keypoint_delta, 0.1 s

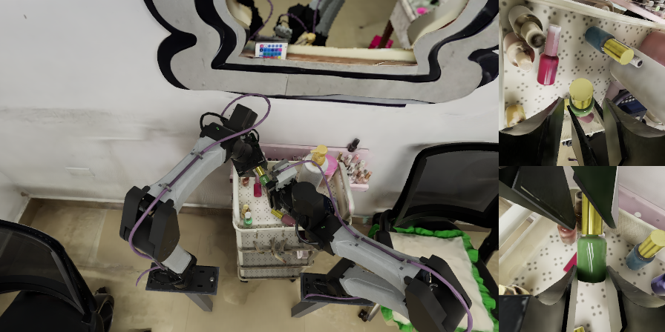R 75 764 411, -52 28 80, 83 -4 56, 27. L 44 733 449, 38 86 33, 84 -47 26, 39. Camera 1016, 2 85 53, 100 -2 0

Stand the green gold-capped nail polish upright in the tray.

R500500500509500506491500494 L501510504494500505501496508
